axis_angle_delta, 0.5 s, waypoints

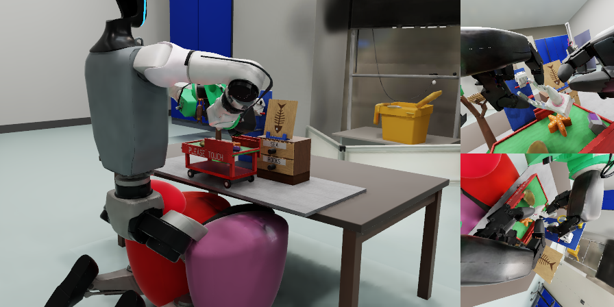R 271 -38 207, 22 89 -39, 94 -10 32, 15, tips 5 75 130, 3 99 123, -42 41 60. L 331 7 195, 50 -20 -84, -36 84 -42, 41, tips 2 -61 131, -2 -111 127, -42 -40 59. Camera -521 -933 352, 66 72 -20, 74 -67 0

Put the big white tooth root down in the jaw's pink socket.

right position: 0.1 -0.6 0.6; rotation: 0.99 -0.11 -0.04 0.5; gripper: 2.2; thumb: 0.0 0.0 0.0; index: 0.0 0.0 0.0
left position: 0.0 0.0 0.0; rotation: -0.24 0.49 -0.84 0.2; gripper: 0.0; thumb: 0.0 0.0 0.0; index: 0.0 0.0 0.0
